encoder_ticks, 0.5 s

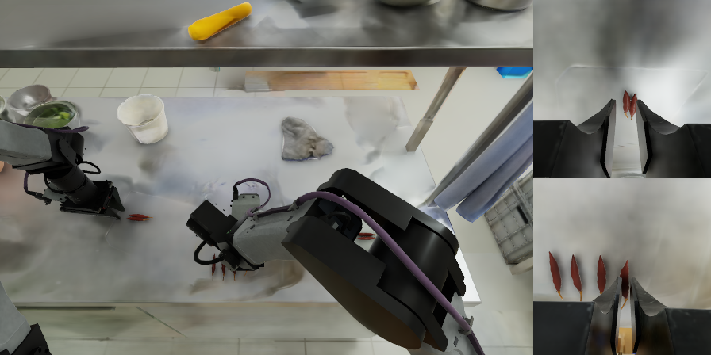R joints 57 133 75 -16 21 50, 263 41 34, 45 3 -89, 7 -100 0, 9. L joints 18 130 73 -31 0 -69, 360 384 36, 3 1 -100, 100 -4 3, 21. Camera 23 -28 700, 58 4 -82, 7 -100 -1
2697,3558,2902,1871,2291,2617,9,2253,3528,2875,1700,2046,1257,21

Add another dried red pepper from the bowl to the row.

2701,3567,2912,1873,2293,2619,7,2254,3547,2891,1697,2047,1285,21
